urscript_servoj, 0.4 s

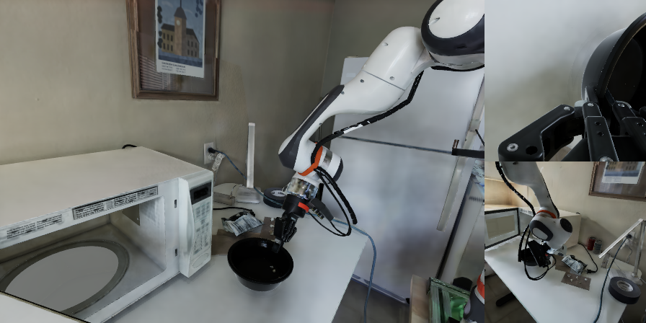R joints -31 19 17 -136 48 138 -53, 466 2 81, 4 59 -81, 3 81 59, 10. Camera 197 563 522, 58 -77 -27, -79 -61 6
servoj([-0.5329, 0.3315, 0.3025, -2.3812, 0.8304, 2.4077, -0.9270])
rq_move(226)

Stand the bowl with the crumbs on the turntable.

servoj([-0.4475, 0.2407, 0.3800, -2.4653, 0.9275, 2.4865, -0.8166])
rq_move(255)
